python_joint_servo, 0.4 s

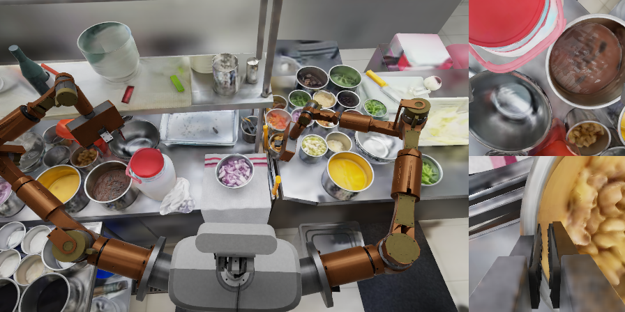R joints -1 58 -4 -84 96 64 -15, 530 -206 83, 7 16 -99, 98 -21 4, 2. L joints -14 22 -21 -106 -122 107 72, 389 462 338, -10 -10 -99, -72 70 0, 83. Camera -134 -2 1154, 51 1 -86, 3 -100 0
right.servo_j([-0.009, 1.009, -0.074, -1.461, 1.677, 1.118, -0.261])
right.gripper.move(0.002)
left.servo_j([-0.238, 0.390, -0.371, -1.852, -2.123, 1.876, 1.259])
left.gripper.move(0.083)

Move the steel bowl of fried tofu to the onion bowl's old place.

right.servo_j([0.013, 0.976, -0.076, -1.527, 1.683, 1.120, -0.232])
right.gripper.move(0.000)
left.servo_j([-0.235, 0.392, -0.371, -1.860, -2.120, 1.868, 1.258])
left.gripper.move(0.084)
